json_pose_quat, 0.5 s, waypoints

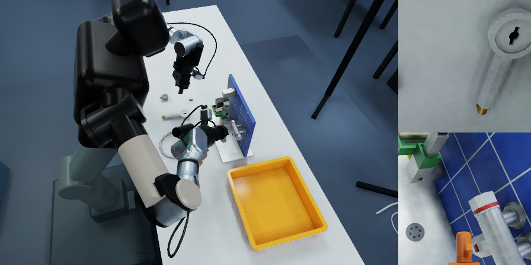R 334 -109 215, 60 52 -61, 80 -36 48, 24. L 240 235 157, -24 -1 -97, 7 -100 0, 46. Camera 92 -727 1114, 15 57 -81, 97 -26 0
{"right": {"position": [0.334, -0.109, 0.215], "rotation": [0.015, -0.694, -0.567, -0.443], "gripper": 0.024}, "left": {"position": [0.240, 0.235, 0.157], "rotation": [0.003, 0.992, 0.033, -0.119], "gripper": 0.046}}

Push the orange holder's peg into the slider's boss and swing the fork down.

{"right": {"position": [0.384, -0.060, 0.220], "rotation": [-0.108, -0.490, -0.678, -0.538], "gripper": 0.000}, "left": {"position": [0.240, 0.236, 0.156], "gripper": 0.047}}
